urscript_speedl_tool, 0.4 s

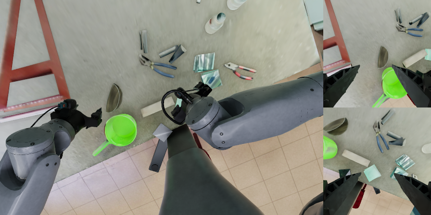R 84 582 -79, -8 99 10, 67 -2 74, 82. L -259 575 -119, 4 98 21, 99 -2 -13, 83. Camera 756, 0 98 -19, 100 0 0

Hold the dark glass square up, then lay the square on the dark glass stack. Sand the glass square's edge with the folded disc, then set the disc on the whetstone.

speedl(in_tool([-0.088, -0.239, 0.109, -0.01, -0.40, -0.11]), a=5) # right
rq_move(2) # right
speedl(in_tool([-0.001, 0.066, 0.115, -0.12, -0.33, 0.23]), a=5) # left
rq_move(0) # left
